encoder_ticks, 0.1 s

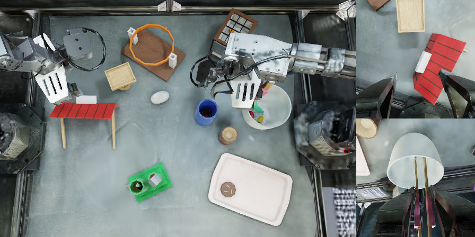R joints -17 3 13 -2 100 -5, 89 -222 177, -10 -43 -90, 98 -20 -1, 18. L joints 26 -27 37 0 65 3, 119 238 181, 10 -24 -97, -92 -38 0, 64. Camera -122 -7 845, 21 -2 -98, -1 -100 2
1856,2078,2190,2020,3186,1995,18,2349,1736,2471,2043,2785,2080,64

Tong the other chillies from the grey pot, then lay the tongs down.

1856,2074,2187,2019,3193,1995,0,2349,1736,2471,2043,2785,2080,65
